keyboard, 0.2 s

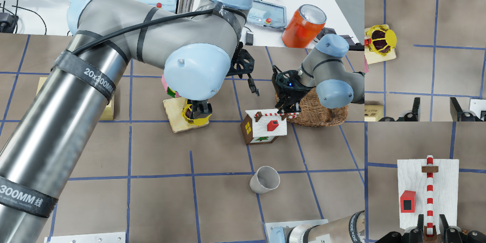R 471 749 527, 0 100 0, -15 0 99, 23. L 100 520 346, 0 100 -1, 15 -1 -99, 40. Camera 954, 12 86 50, 99 -14 0

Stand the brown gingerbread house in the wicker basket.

R> a2 L> x1
